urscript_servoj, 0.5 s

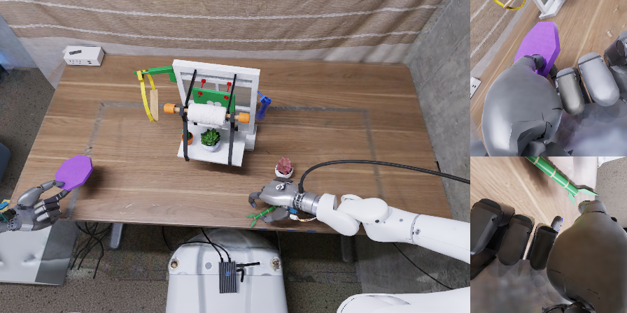R joints 47 -79 -158 -120 -32 6 -14, 334 -116 52, -19 34 -92, -87 -49 0, 33, tips -36 -145 233, -33 -184 234, -14 -149 135, 6 -152 126, 27 -155 120. L joints 82 54 -38 -78 -88 79 -9, 390 475 114, 72 -69 5, -16 -23 -96, 7, tips -35 158 226, -36 171 226, -9 138 133, 10 140 129, 36 142 125. Camera 72 -47 947, 45 1 -89, 2 -100 0
servoj([0.8221, -1.3775, -2.7524, -2.0903, -0.5574, 0.1077, -0.2467]) # right
rq_move(167) # right
set_thumb([-0.036, -0.145, 0.233]) # right
set_index([-0.033, -0.184, 0.234]) # right
set_middle([-0.014, -0.149, 0.135]) # right
set_ring([0.006, -0.152, 0.126]) # right
set_little([0.027, -0.155, 0.120]) # right
servoj([1.4260, 0.9439, -0.6597, -1.3639, -1.5316, 1.3844, -0.1542]) # left
rq_move(236) # left
set_thumb([-0.035, 0.158, 0.226]) # left
set_index([-0.036, 0.171, 0.226]) # left
set_middle([-0.009, 0.138, 0.133]) # left
set_ring([0.010, 0.140, 0.129]) # left
set_little([0.036, 0.142, 0.125]) # left

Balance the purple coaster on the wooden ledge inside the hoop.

rq_move(171) # right
set_index([-0.034, -0.184, 0.234]) # right
set_middle([-0.014, -0.149, 0.134]) # right
servoj([0.7977, 1.2670, 0.1117, -1.1753, -1.8081, 1.3861, -0.0965]) # left
rq_move(255) # left
